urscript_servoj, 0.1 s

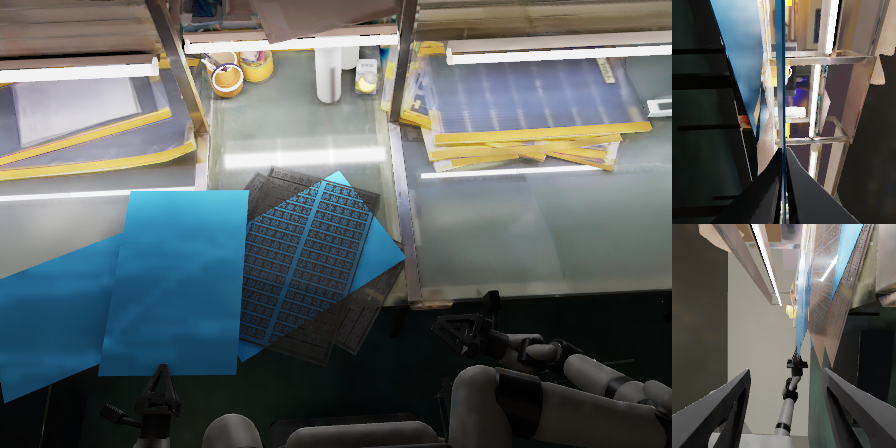R joints 10 93 -32 -114 109 24 -66, 282 -195 90, 40 91 4, 3 3 -100, 59. L joints 51 2 59 -116 101 62 -29, 230 384 47, 100 -7 3, -4 -1 100, 3. Camera -15 34 1224, 43 -2 -90, -5 -100 0
servoj([0.1786, 1.6272, -0.5574, -1.9872, 1.9056, 0.4274, -1.1516]) # right
rq_move(88) # right
servoj([0.8968, 0.0315, 1.0277, -2.0221, 1.7688, 1.0825, -0.5014]) # left
rq_move(246) # left

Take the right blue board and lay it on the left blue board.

servoj([0.1874, 1.6287, -0.5652, -1.9796, 1.9053, 0.4241, -1.1461]) # right
rq_move(84) # right
servoj([0.8290, -0.0326, 1.0894, -1.9401, 1.8008, 0.9891, -0.4729]) # left
rq_move(255) # left
